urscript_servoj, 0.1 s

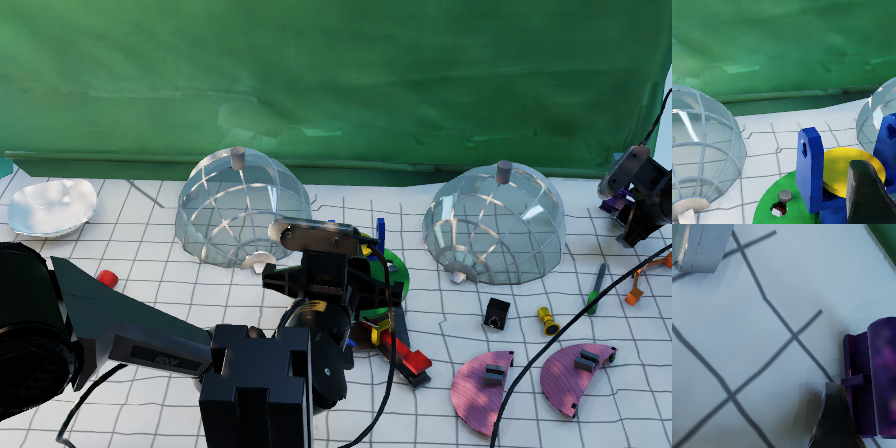R joints -18 152 -133 44 38 -100, 656 -414 29, 73 18 -66, 61 -61 51, 41. L joints -60 109 -58 -67 -58 39, 380 -10 169, 98 -13 -17, -13 -99 0, 16. Camera -228 -36 718, 76 5 -64, 6 -100 0
servoj([-0.3120, 2.6548, -2.3142, 0.7594, 0.6600, -1.7451]) # right
rq_move(152) # right
servoj([-1.0422, 1.9104, -1.0210, -1.1613, -1.0051, 0.6839]) # left
rq_move(213) # left

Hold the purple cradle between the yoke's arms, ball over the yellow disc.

rq_move(226) # right
rq_move(211) # left
